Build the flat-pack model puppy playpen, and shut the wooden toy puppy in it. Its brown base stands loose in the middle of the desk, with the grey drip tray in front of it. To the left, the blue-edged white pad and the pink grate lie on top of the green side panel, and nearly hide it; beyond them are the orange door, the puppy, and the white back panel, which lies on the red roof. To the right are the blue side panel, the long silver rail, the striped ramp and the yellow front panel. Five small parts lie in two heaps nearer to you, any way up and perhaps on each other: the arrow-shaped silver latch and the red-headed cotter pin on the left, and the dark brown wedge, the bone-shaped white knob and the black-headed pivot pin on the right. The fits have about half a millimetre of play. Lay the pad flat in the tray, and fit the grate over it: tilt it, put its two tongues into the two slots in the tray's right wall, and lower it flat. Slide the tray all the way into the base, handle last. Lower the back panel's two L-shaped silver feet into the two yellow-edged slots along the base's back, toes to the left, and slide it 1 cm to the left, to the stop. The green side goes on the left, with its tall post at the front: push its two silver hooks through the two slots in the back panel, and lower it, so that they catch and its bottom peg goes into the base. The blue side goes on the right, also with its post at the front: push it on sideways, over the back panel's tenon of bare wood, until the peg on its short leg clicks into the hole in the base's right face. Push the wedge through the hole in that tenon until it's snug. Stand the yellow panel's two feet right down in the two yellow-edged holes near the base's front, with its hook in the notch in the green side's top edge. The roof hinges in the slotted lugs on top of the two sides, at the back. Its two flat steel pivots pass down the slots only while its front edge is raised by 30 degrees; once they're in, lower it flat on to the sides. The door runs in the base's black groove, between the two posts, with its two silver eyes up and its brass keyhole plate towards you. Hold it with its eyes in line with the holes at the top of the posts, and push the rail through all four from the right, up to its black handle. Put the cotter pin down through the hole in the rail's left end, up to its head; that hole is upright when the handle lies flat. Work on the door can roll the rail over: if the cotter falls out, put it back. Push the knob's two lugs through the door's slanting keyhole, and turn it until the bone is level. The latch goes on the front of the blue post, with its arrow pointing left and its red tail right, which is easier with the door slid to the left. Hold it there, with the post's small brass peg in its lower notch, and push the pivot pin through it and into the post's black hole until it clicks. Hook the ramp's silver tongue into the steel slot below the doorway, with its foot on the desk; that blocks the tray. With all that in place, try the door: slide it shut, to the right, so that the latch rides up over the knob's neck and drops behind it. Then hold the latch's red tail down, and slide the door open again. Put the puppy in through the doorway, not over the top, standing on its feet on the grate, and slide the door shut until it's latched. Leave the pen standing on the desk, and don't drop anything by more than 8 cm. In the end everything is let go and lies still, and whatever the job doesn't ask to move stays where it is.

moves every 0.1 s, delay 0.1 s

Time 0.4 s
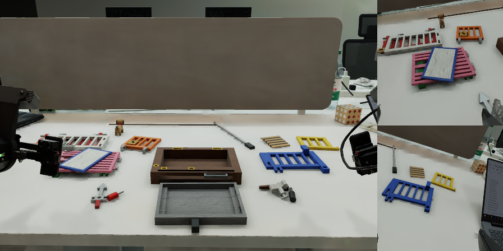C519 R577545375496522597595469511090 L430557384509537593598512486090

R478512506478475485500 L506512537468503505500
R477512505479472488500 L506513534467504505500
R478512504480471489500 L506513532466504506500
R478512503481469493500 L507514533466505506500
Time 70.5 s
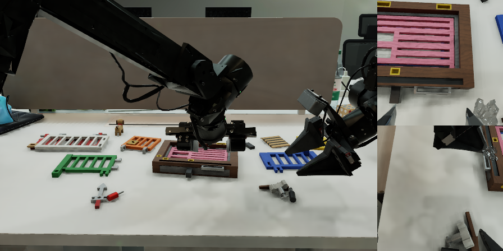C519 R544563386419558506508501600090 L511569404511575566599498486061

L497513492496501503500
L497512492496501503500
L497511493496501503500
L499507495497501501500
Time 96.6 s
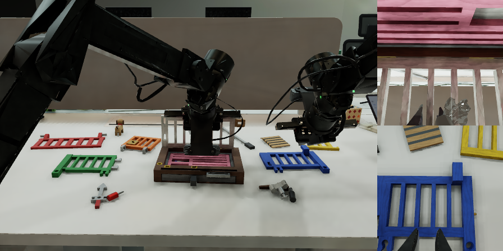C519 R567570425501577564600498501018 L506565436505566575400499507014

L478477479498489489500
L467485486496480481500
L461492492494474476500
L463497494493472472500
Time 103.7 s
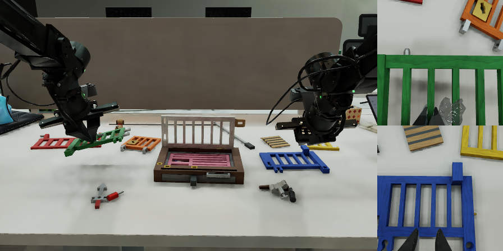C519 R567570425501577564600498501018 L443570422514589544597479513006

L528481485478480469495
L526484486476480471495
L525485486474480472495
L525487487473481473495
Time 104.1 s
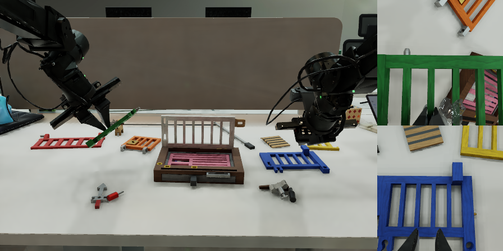C519 R567570425501577564600498501018 L453562419539587530577451542006

L525488486471481474495
L526490486470482476495
L527490486468482477495
L528492486467483478495
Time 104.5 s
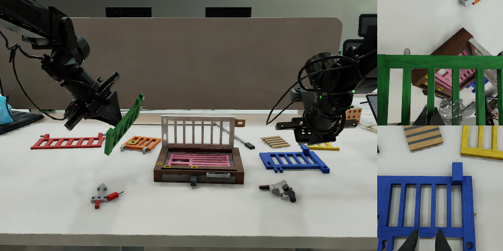C519 R567570425501577564600498501018 L462558416561578515547450573006

L528492486466484478495
L528494487467486480495
L529495487468487482495
L527498489474490486495
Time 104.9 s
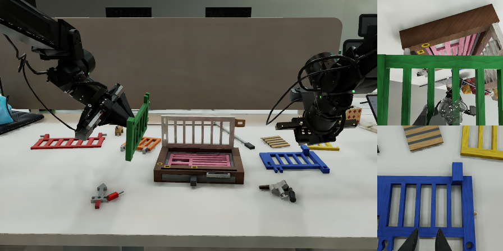C519 R567570425501577564600498501018 L472556414579561501517478596006

L525501491479493489495
L519505498486496493495
L515507502492498495495
L510506503496499497495
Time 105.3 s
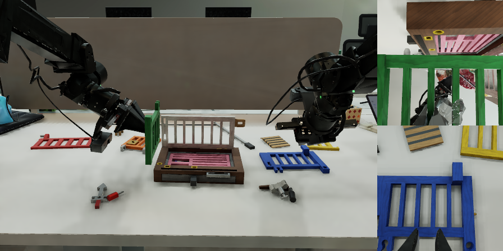C519 R567570425501577564600498501018 L479559413585552495507497600006

L507503503498499497495
L505503502498500498495
L504503501498500498495
L504501499497500498495
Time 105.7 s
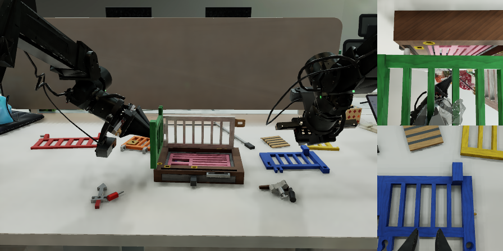C519 R567570425501577564600498501018 L481562415586551496506497600006

L503497498
L502496497
L502495497
L502495497
L502495497
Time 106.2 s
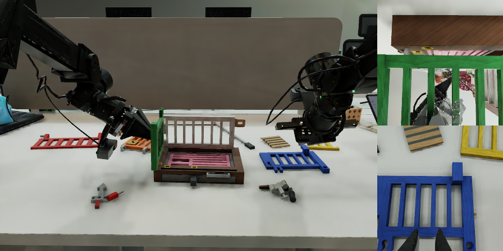C519 R567570425501577564600498501018 L481563415586551496506498600006

L502496497
L502498498
L501498499
hold
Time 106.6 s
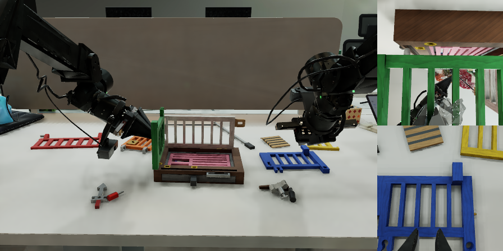C519 R567570425501577564600498501018 L482562415586550495506500600006

hold
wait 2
L500501502501500499495
L499504504
L500503504
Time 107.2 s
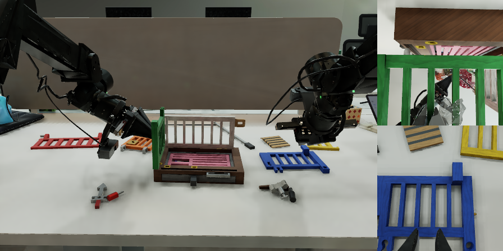C519 R567570425501577564600498501018 L482562415587549495506500600006

L500504502
L500502501
L500502501
L500502501
L500503501
L499502501
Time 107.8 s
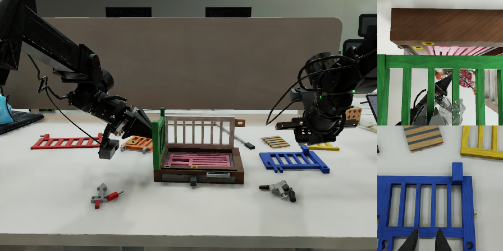C519 R567570425501577564600498501018 L482563415587549495506499600006

L499502500
hold
hold
hold
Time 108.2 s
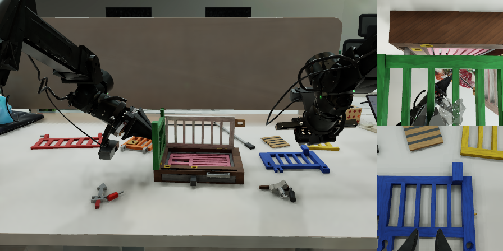C519 R567570425501577564600498501018 L482563415587549495506499600006

hold
L500501500500500499495
L500501501500500500495
L501500502
L500500502
L498500502
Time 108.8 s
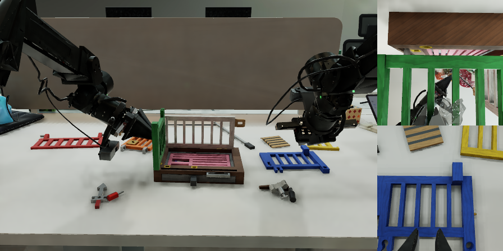C519 R567570425501577564600498501018 L482563416587549495506499600006

L498500502500500499495
L499500502
L502499501
L504499501
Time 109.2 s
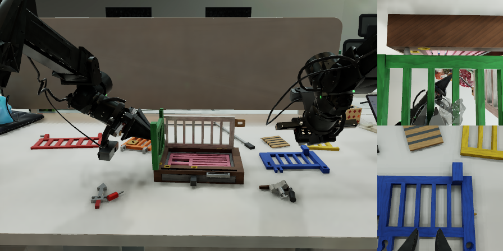C519 R567570425501577564600498501018 L481563416587548495506499600006

L503499501500500501495
L501499501500500502495
L499500502
L497502503500499500495
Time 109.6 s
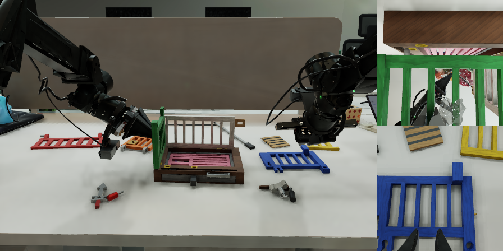C519 R567570425501577564600498501018 L482563417587548495506498600006

L499502502
L501501501
L501500503
L500500505
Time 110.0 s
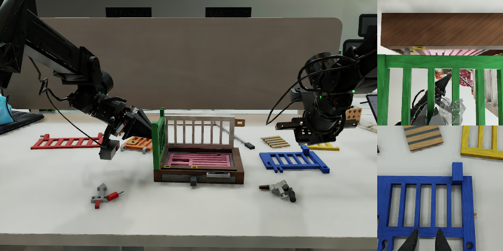C519 R567570425501577564600498501018 L482563417587548496506498600006

L500499506
L500499506
L500500507
L500500508
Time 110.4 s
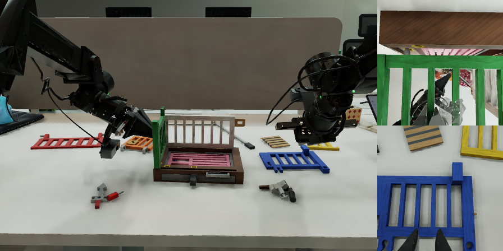C519 R567570425501577564600498501018 L482563418587548495507499600006

L500500507
L500501506
L500501505
L500500504
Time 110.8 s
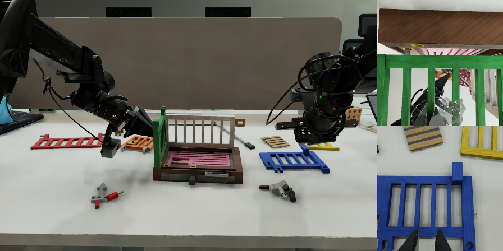C519 R567570425501577564600498501018 L482563419588548494507500600006

L499500504
L500501504
L500501504
L499500504
L499500503
hold
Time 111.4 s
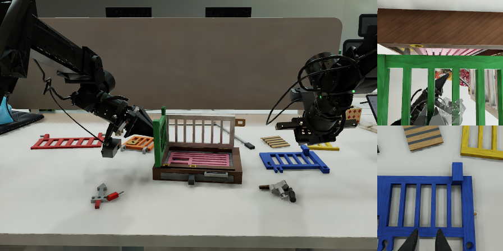C519 R567570425501577564600498501018 L482563420588548495506499600006

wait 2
L500500500500502501495
L502500500500503500495
L502500497500503501495
L502499495
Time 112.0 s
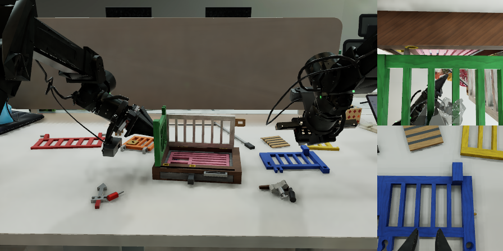C519 R567570425501577564600498501018 L482563421587549495507497600006

L501500495
L500500496499501499495
L501500496
L501499497498501498495
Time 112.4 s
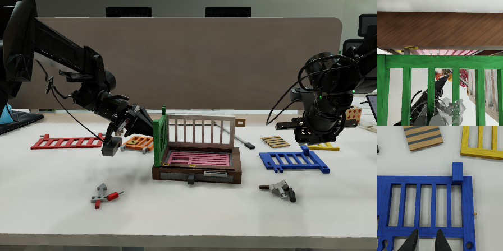C519 R567570425501577564600498501018 L482563421587549494508497600006

L503499496
L504499496498501500495
L504499496499501501495
L503500496
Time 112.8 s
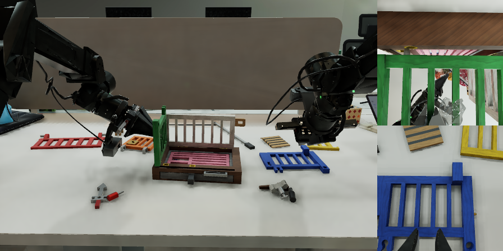C519 R567570425501577564600498501018 L482563421587548494508497600006

L501500497
L499500497
L501499497
L503499496
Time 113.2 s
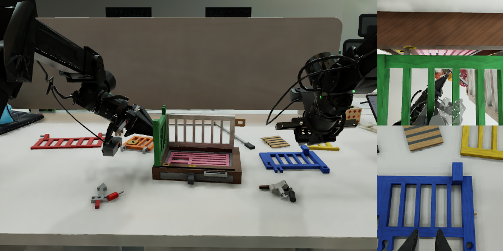C519 R567570425501577564600498501018 L482563421587549494508497600006

L503499499
L502499502
L502499500
L502499497
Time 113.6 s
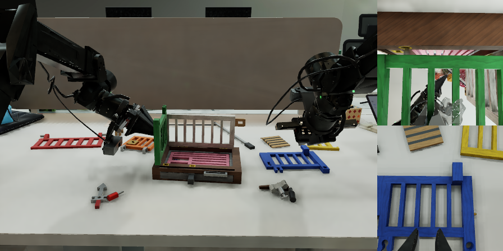C519 R567570425501577564600498501018 L482563423587549494508498600006

L502500497
L502500497
L501500497
L502500497
L502499497
L501499497
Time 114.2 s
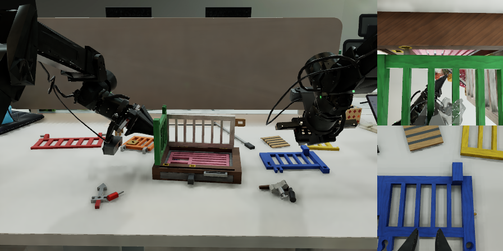C519 R567570425501577564600498501018 L482563423587549494508498600006

L501500498
L501500498
hold
L499500499499501499495
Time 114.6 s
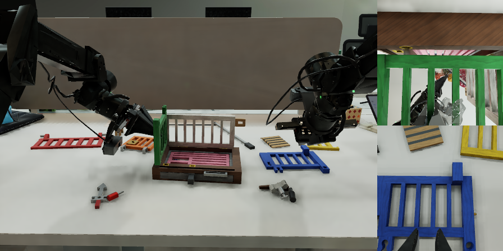C519 R567570425501577564600498501018 L482563422587549494508498600006

L498500499499502499495
hold
L500500500
L499500500
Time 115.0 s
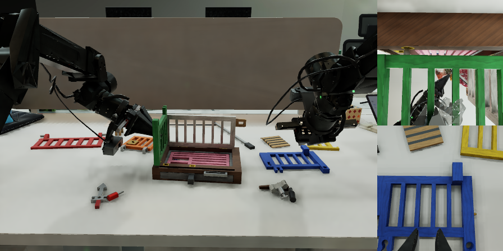C519 R567570425501577564600498501018 L482563422587549492510498599006

L499501500
L500501499
L501502498
L502502499
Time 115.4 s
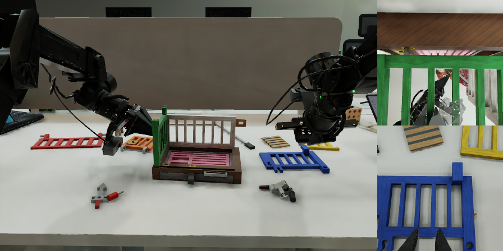C519 R567570425501577564600498501018 L482564422587548492510498599006

L501502500
L500503500
L499503501
L499505501
L499506501
L500507500
L501509500
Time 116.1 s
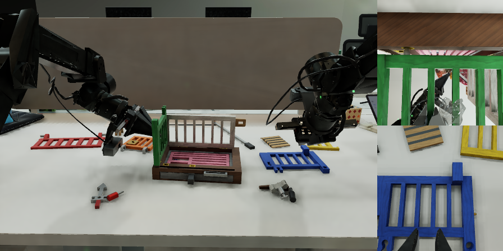C519 R567570425501577564600498501018 L482564422588547492510498599006

L500509500
L500508500500500503495
L500500500500500500495
hold
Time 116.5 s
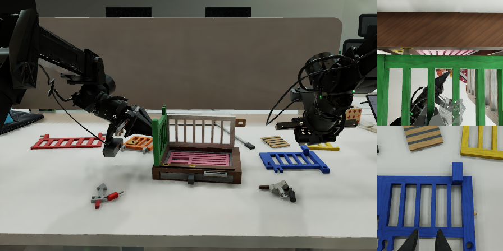C519 R567570425501577564600498501018 L482564422589546492510498599006

hold
hold
L500498500
L500496500500500502495
L500498500
L500500500
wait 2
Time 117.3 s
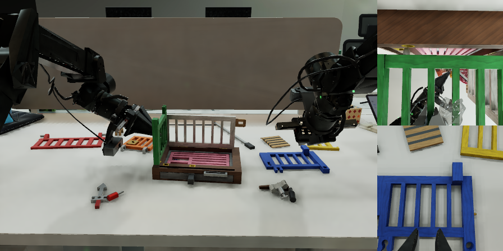C519 R567570425501577564600498501018 L482563422588546492510498599006

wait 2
L498501502
L497501503
L497501503
L498501503500501501495
L498502502
L498502500
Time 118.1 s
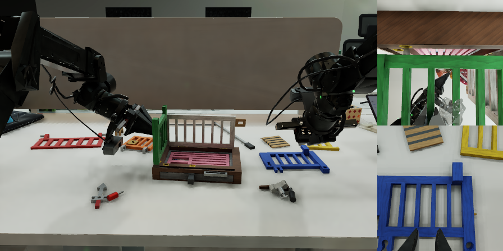C519 R567570425501577564600498501018 L482563423588547491511499599006

L499503499
L501503498
L501502499
L501500501
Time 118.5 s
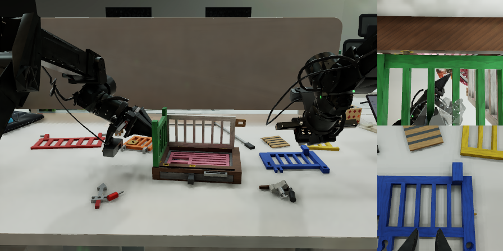C519 R567570425501577564600498501018 L482564422588547491511499599006

L499500501
L497500502
L497501502
L498503501
L499506500
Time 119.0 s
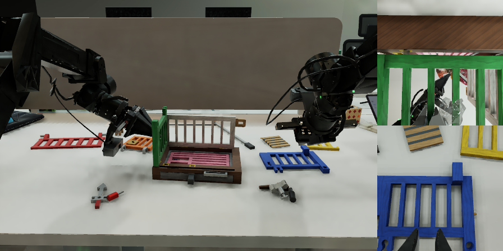C519 R567570425501577564600498501018 L482564423588547491511498599006

L499507500
L499505501
L499503501
L500503501
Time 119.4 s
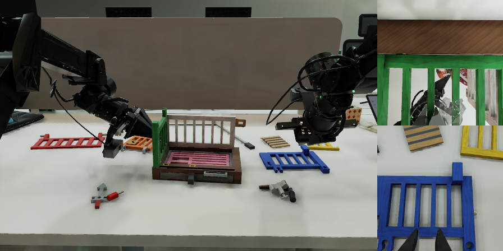C519 R567570425501577564600498501018 L482565423588547491511498599006

L500503501
L499503501
L499503501
L499503501
L499503500
L499503500
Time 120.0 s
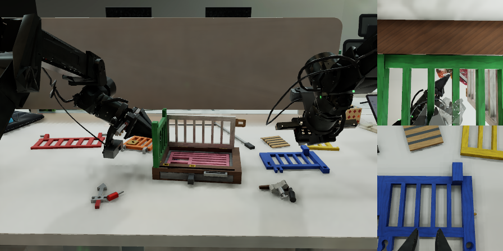C519 R567570425501577564600498501018 L482565423588546491511499599006

L499503500
L499502501
L499502501
L499502500
L499502500
L499502501
R501512509 L500501501500500501514
R502524518501501500500 L500501500500500501512
R502528521 L490495501500500500509
R502521521 L483482500499500497500
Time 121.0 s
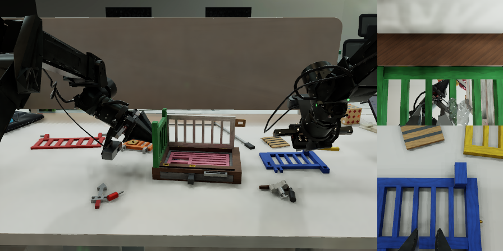C519 R567576428501577563600498501018 L481567423586551491511497599016

R501514520 L471481504503501498500
R501512516 L466485505507502499500
R501509511 L464495507517505503500
R500506509 L464501509526507507500
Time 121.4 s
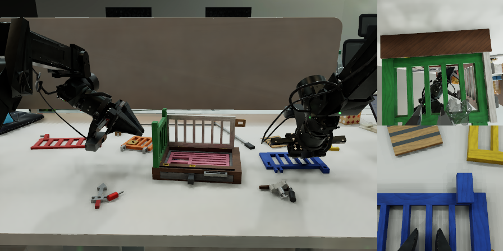C519 R568583434502577564600498500018 L469564426585553495513489599016

R500502506 L467502511532509510500
R500501503 L470498513535510511500
L472498513535510512500
L473499513535510513500
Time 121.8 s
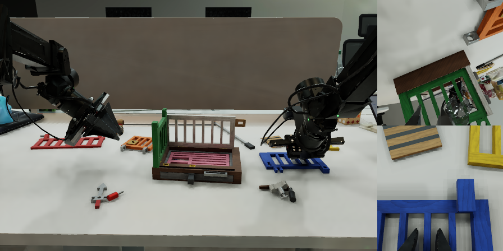C519 R568584436502576564600498500018 L456567428575565508527458587016

R500500501500500500483 L474498514535510515500
R500500501500500500483 L475497514534510516500
R500501500500500500494 L475497515533510518505
R500501500500500500495 L475497515533510519505
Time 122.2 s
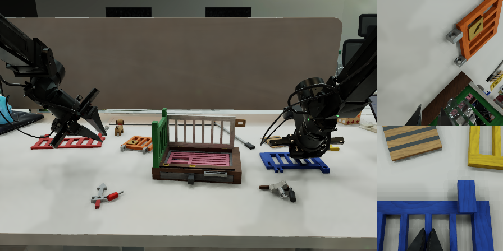C519 R568584436502576565600498500006 L446570431561574527549437561017

R500500500500500500495 L475497515532509521500
L474496515532508522500
L473496516531507524500
L472495517530507525500
